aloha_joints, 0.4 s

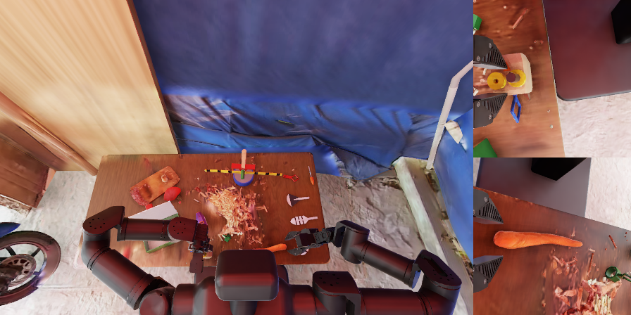R joints -41 -98 82 -136 -19 9 41, 204 -225 55, -8 49 -87, 99 16 0, 44. L joints 83 121 52 -142 -30 -9 -71, 194 176 61, 0 0 -100, 14 99 0, 33. Camera 64 8 1268, 45 1 -90, -1 -100 -1
[1.451, 2.111, 0.906, -2.472, -0.530, -0.154, -1.231, 0.31, -0.710, -1.709, 1.438, -2.374, -0.331, 0.161, 0.712, 0.41]

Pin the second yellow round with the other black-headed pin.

[1.420, 2.093, 0.920, -2.492, -0.492, -0.170, -1.252, 0.32, -0.710, -1.709, 1.438, -2.374, -0.331, 0.161, 0.712, 0.42]
